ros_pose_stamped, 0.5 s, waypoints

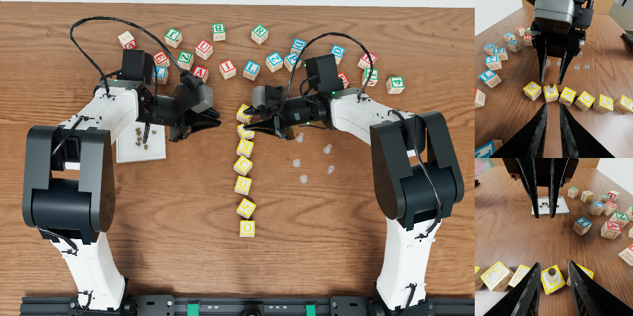R 396 5 73, -1 91 -41, 100 3 5, 34. L 384 79 101, 7 -88 -47, -99 -12 8, 18. Camera 20 42 877, 34 -1 -94, 0 -100 2
right_pose: {position: {x: 0.3962, y: 0.0050, z: 0.0733}, orientation: {x: -0.576, y: -0.612, z: -0.392, w: 0.374}}
right_gripper: {position: 0.0337}
left_pose: {position: {x: 0.3840, y: 0.0789, z: 0.1012}, orientation: {x: 0.653, y: -0.554, z: 0.364, w: 0.368}}
left_gripper: {position: 0.0182}

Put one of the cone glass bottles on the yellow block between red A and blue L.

right_pose: {position: {x: 0.3916, y: -0.0429, z: 0.0962}, orientation: {x: -0.568, y: -0.617, z: -0.404, w: 0.365}}
left_pose: {position: {x: 0.3837, y: 0.1591, z: 0.0871}, orientation: {x: 0.847, y: -0.438, z: 0.265, w: 0.146}}
left_gripper: {position: 0.0190}
